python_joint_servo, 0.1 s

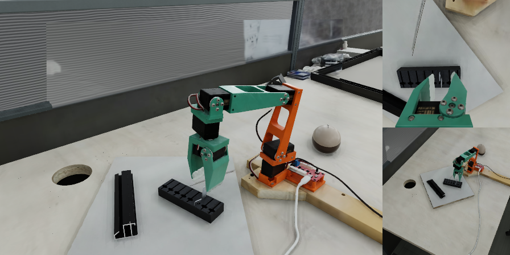R joints -39 -15 4 92 122, 96 96 77, 6 2 -100, -89 46 -4, 21. Camera 26 490 348, 22 -88 -41, -97 -24 -1
arm.servo_j([-0.682, -0.267, 0.062, 1.604, 2.124])
arm.gripper.move(0.021)

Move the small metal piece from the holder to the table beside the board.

arm.servo_j([-0.681, -0.206, 0.064, 1.613, 2.133])
arm.gripper.move(0.020)
